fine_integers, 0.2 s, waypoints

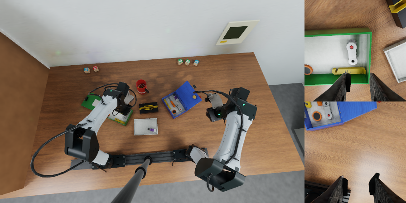R 210 -355 215, 21 4 -98, 21 -98 0, 39. L 292 137 102, -2 0 -100, -52 -85 1, 31. Camera 55 -27 896, 34 -2 -94, -8 -100 -1
20965,-35476,21492,-30868,-3362,-3355,3852,29221,13711,10239,30214,-8469,-359,3067

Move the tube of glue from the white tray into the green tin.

20978,-35465,21480,-30867,-3372,-3356,3830,27963,10862,10880,29145,-11596,-62,3000
